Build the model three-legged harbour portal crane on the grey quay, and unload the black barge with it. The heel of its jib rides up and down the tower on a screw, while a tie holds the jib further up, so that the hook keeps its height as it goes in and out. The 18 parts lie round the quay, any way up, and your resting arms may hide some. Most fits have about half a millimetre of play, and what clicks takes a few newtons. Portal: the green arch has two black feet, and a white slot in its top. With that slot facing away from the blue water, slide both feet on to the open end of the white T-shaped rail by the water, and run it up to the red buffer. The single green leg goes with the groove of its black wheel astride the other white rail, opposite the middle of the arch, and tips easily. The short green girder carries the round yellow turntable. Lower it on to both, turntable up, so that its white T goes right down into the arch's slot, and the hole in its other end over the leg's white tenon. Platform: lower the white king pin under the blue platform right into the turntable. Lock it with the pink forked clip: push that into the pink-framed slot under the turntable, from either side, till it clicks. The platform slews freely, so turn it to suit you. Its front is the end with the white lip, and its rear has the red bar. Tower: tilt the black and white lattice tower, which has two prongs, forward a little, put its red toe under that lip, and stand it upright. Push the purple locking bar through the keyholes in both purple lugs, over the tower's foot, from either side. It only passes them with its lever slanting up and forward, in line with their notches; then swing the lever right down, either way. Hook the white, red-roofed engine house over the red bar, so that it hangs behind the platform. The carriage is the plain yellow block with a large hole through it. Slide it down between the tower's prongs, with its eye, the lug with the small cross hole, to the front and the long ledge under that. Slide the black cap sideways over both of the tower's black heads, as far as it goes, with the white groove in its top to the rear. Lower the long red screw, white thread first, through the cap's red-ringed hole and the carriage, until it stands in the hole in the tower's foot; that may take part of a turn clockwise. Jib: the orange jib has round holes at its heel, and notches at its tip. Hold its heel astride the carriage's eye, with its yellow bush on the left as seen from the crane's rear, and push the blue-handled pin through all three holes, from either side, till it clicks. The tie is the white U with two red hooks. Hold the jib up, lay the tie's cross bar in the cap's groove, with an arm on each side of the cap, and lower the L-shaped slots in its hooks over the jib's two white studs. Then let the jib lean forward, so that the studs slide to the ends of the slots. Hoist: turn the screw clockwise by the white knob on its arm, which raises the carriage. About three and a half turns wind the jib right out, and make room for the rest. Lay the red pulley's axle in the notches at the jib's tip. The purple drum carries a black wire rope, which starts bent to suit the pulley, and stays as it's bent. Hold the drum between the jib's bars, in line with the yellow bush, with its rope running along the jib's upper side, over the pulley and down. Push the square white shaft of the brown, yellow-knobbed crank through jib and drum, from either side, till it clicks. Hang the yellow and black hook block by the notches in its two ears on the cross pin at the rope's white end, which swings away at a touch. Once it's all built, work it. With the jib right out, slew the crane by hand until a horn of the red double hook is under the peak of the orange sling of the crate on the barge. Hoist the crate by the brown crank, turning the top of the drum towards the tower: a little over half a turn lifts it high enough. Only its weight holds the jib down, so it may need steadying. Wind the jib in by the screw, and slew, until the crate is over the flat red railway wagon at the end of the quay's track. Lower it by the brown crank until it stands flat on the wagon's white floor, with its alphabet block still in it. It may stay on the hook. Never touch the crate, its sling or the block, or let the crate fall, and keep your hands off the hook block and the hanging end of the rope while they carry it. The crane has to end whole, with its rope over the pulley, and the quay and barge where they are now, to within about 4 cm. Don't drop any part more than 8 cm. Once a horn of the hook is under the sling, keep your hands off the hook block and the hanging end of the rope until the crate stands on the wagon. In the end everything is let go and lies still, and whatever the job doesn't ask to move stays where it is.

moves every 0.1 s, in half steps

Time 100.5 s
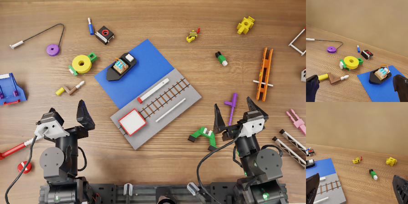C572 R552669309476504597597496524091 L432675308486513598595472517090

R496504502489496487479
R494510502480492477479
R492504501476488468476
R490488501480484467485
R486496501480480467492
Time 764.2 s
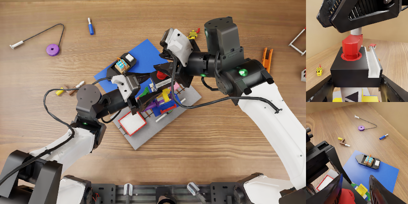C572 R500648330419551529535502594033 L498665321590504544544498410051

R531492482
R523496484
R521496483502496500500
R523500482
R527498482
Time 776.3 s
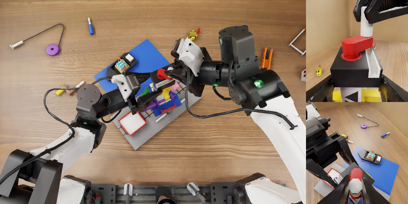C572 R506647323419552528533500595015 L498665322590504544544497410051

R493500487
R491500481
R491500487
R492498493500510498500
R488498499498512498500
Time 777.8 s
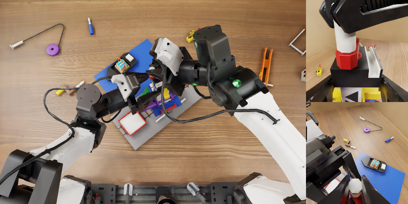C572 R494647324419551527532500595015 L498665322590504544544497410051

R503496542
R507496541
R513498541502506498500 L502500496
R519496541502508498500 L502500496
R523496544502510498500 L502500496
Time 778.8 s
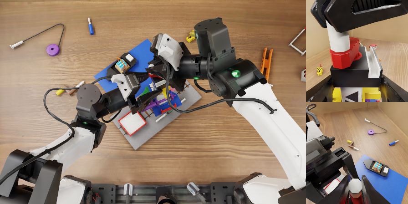C572 R494647325416550521525501597015 L498665322590504544544497410051

R527498546502518496500 L502500496
R525496546502518494500
R525498546502518494500
R525498546502518494500
R525498542504518496500
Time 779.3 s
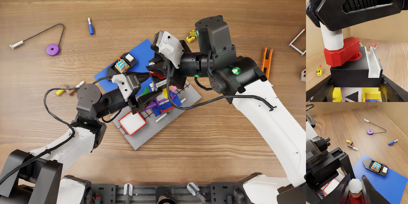C572 R494647327416550522526502597015 L499665322590504544544498410051

R522498534504516496500
R516498525502514496500
R513498519502510496500
R507498511502506498500
hold
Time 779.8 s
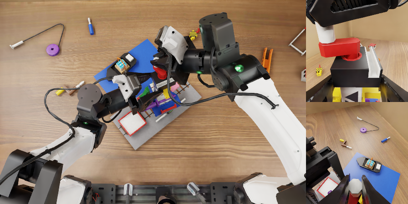C572 R497647331418551527532501595015 L499665322590504543543499410051

hold
hold
R498498500502500500514
R496498498500498502511
R496504494498498500505
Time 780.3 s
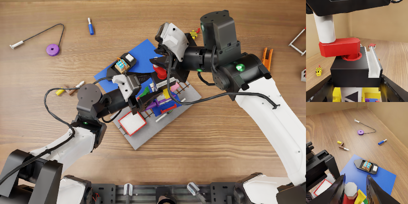C572 R497645332419550530533498594026 L499665322590504543543498410051

R497516490494496500500
R497514490494496500500
R497516490494496500500
R497514490494496500500
R497514490494496500500
R497514490496496500500
R497514490
R499514490
R499514492
R499514492
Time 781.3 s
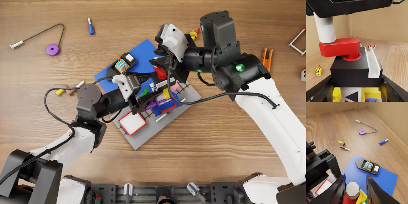C572 R497645332418550528532500595026 L499665322590504543543498410051

R498510494
R500506496
hold
hold
R510494495
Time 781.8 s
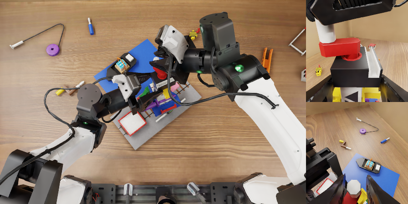C572 R497647331418551527532501595026 L499665322590504543543498410051

R521486491
R531480488
R533470490
R527466490506500500500
R523470492506498500500
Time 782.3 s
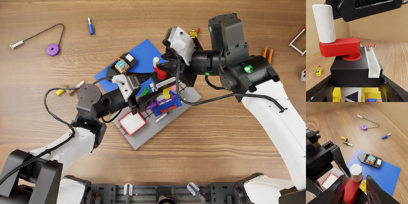C572 R501647329419553525532504595026 L499665322590504543543498410051

R518468497508500503500
R518462499510500503500
R518460497510500503500
R518458497510498503500
R512458499512498503500
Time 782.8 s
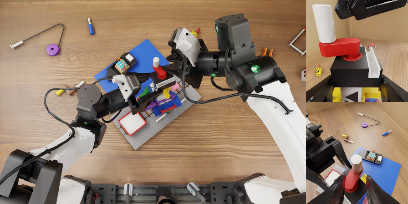C572 R505646328419554525532505594026 L499665322590504543543498410051

R508460501514498505500
R504462502512500505500
R504466502510500503500
R504470504510500503500
R504470504510500503500
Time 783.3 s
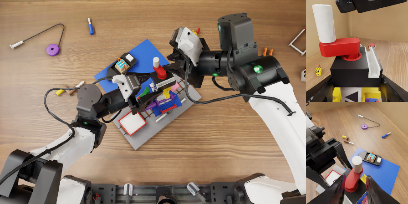C572 R505644327419552525532504595026 L499665322590504543543498410051

R504474504508500503500
R502480502506500502500
R500490500
hold
hold
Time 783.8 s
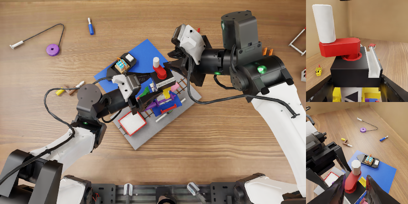C572 R505641328418551527532501595026 L499665322590504543543498410051

hold
L500502500
L500504500
L500504500498500500514
L500504500498500500511
L500500502502500502505
L502494504508500503500
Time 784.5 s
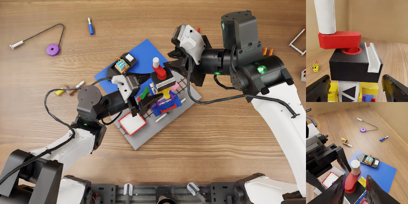C572 R505641328418551527532501595026 L498666321590505543544492410062

L502490504512500503500
L502488506512500503500
L502490506512500503500
L502488506510500501500
L502490506508500501500
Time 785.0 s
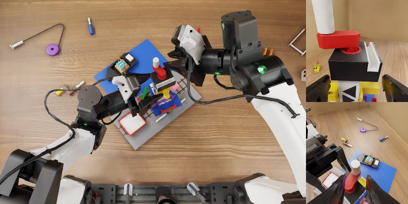C572 R505641328418551527532501595026 L498667321590505543544495410062

L502490504
L502490504
L502490504
L502492504
L500496502
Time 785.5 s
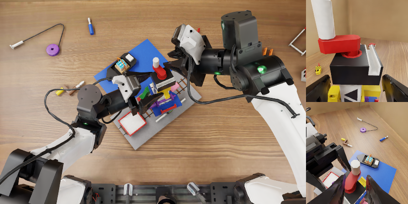C572 R505641328418551527532501595026 L499665321590504543544497410062

hold
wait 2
R523510522496512498500 L490500495
R543522541494524496500 L481500491
R551528548492528493500 L479500486
R557540550489532491507 L462500475
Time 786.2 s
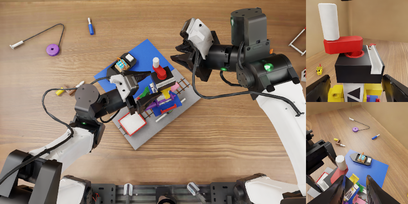C572 R511641333421551535540500592028 L497664322590503544544498410062

R564550553485536491507 L448502464
R563554551485534491500 L447510458
R567564549481536491500 L468514466494504502500
R569568549479536490500 L488518473494504502500
R567568545479536490500 L496518478494504502500
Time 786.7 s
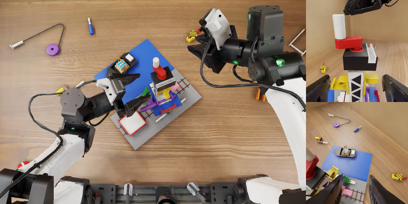C572 R524644342431554548558503581032 L490663319590503543543499410062

R571568541481536491508 L495518482494502502500
R577568540481538491508 L495518484
R574566537480536493500 L495518486
R576568533478536492500 L497512490
R580568530478538492500 L498508494
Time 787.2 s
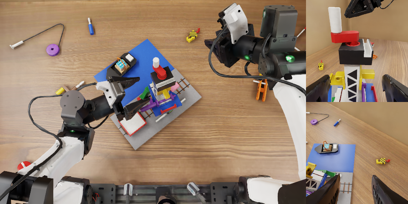C572 R538650349444559558574505567040 L489665317590504543543497410062

R578566528480536493500 L498504496
R581566524480536495508
R585568522480538495508
R581568518480536495500
R583568514480536495500
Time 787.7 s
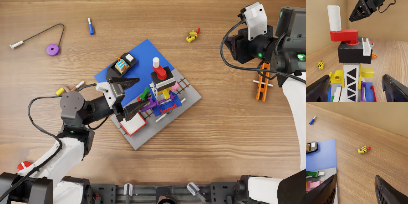C572 R553655353459564565587506549047 L489665316590504543543497410062

R588568510478538494500
R584566508480536497500
R584566504480538497508
R588568502480538497508
R584564500480536497500
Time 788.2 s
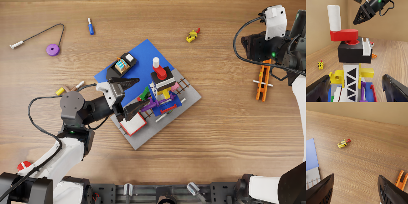C572 R569660355474568569595507529055 L489665316590504543543497410062

R587566494480538497500
R589566490480538497500
R583564488482536497500
R585566486482538499508
R588566480480538499508
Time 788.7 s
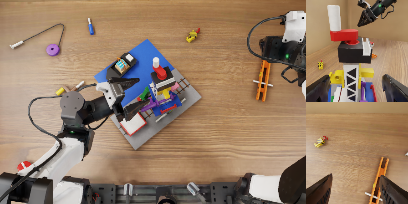C572 R585665355489571569599507508060 L489665316590504543543497410062

R584564480480536499500
R584564476482538499500
R584564470482538499500
R580564468482538499500
R581564466482538499500
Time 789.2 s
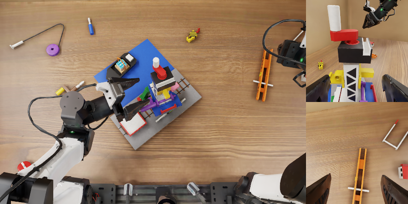C572 R601670351505574567599507486062 L489665316590504543543497410062

R583564462480538499500
R579562459482538501500
R579562455482538501500
R575560453482538501500
R569560453482536501500
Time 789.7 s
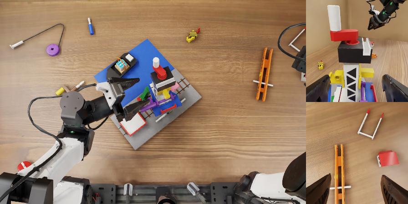C572 R616675345519577560593505464062 L489665316590504543543497410062

R549554463484526501500
R541550465486524501500
R536548466486522501500
R535548464486522501500
R530548466486518501500
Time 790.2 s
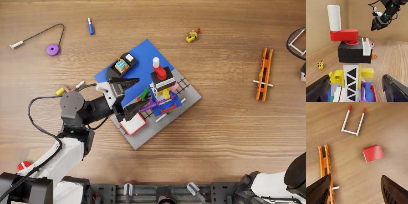C572 R623677341526579556588504453062 L489665316590504543543497410062

R526546470486516501500
R524546472486516501500
R520544473488514501500
R520544473488514501500
R520544473488514501500
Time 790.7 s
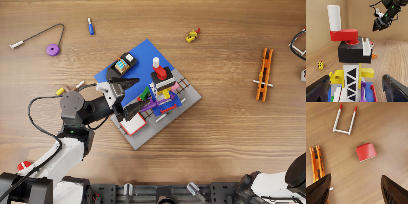C572 R627678339530579554585503448062 L489665316590504543543497410062

R516542475488512501500
R512542477488510503500
R507540480488508503500
R505540482488508503500
R503540482488506503500
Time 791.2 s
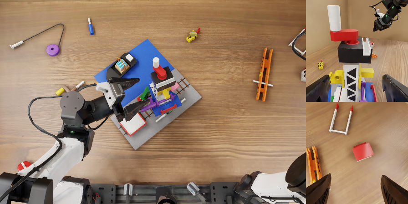C572 R628679338531579552584503446062 L489665316590504543543497410062

R503538482488506503500
R501532484490506501500
R503520490494504502500
R500508494
hold
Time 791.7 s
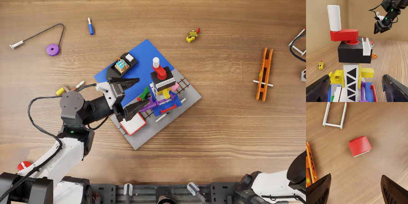C572 R629683336532582548583501444062 L489665316590504543543497410062

hold
hold
R511526513502488500506
R522550528506476500506
R514546523504476500500
R506552523506466500507
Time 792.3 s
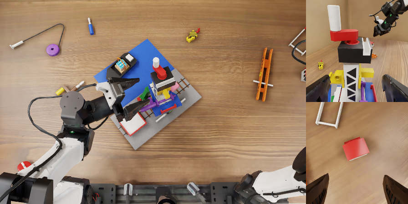C572 R634690337530581550585501448069 L489665316590504543543497410062

R508542533512460497507
R506534526510466499500
R499540520508466499505
R498530522512466497505
R501530520512468495500
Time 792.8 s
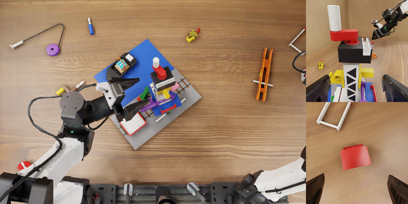C572 R638698341524577559592501461078 L489665316590504543543497410062

R495526516508472499500
R491520513508474499500
R495512516510476497500
R495512514510478497500
R493514512508480497500
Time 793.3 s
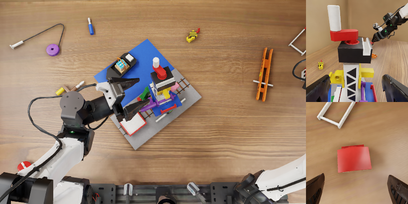C572 R639703342519574564596501470078 L489665316590504543543497410062

R493514510508480497500
R495514510508480497500
R495512510508482499500
R491506509506484498500
R489500509506486500500
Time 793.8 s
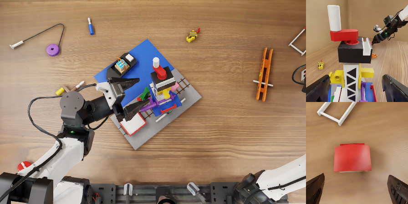C572 R640706342517573567597500476078 L489665316590504543543497410062

R489496511506488498500
R491496509506490500500
R491496509504492500500
R491496509504492500500
R493496508504494500500
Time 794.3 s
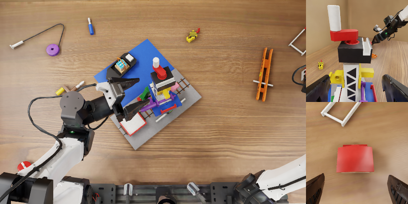C572 R640706342515572568598500479078 L489665316590504543543497410062

R496496506
R498498504
hold
hold
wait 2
R501510514
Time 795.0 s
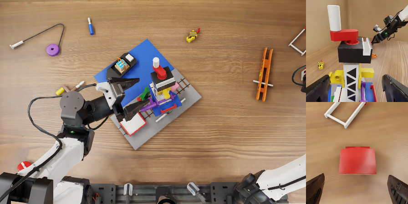C572 R639706343514571569598500480078 L489665316590504543543497410062

R502520524498498500500
R502524528
R506506526
R506494530
R508490533
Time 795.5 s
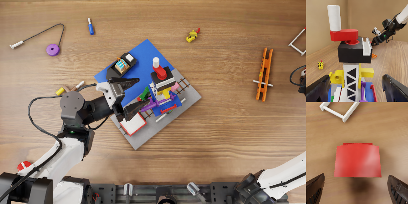C572 R639712345512572568598502481078 L489665316590504543543497410062

R508496533
R506496526
R506494525
R508494527
R510496529
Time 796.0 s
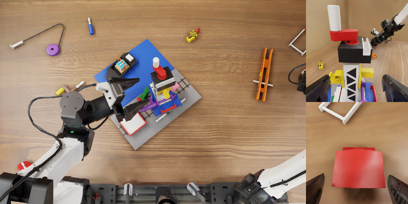C572 R640714347511572568598502482078 L489665316590504543543497410062

R508496527
R508492523
R509488521
R509486519
R507486517
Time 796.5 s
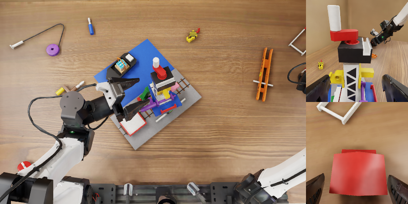C572 R640715348511572568598502482078 L489665316590504543543497410062

R507486517
R507486517
R505490512
R504494506
hold
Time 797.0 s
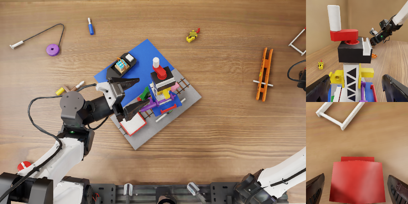C572 R641713350513572569598500481078 L489665316590504543543497410062

hold
hold
R498500502500500500460
R498500500500500500460
R498500500500500502460
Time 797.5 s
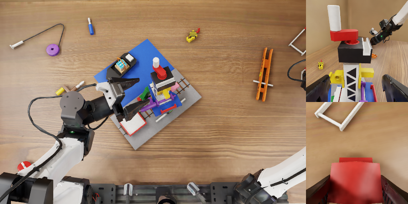C572 R641713350514572569598500480056 L489665316590504543543497410062

R498500500500498502460
R498500500500498500460
R498500500500498500460
R498482500
R498466500
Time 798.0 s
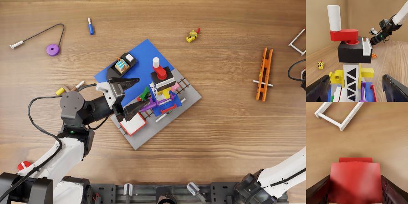C572 R641713350513572568598501480056 L489665316590504543543497410062

R498448500
R500432502
R502434504506500496490
R507436509511500493490
R509436513511500491490
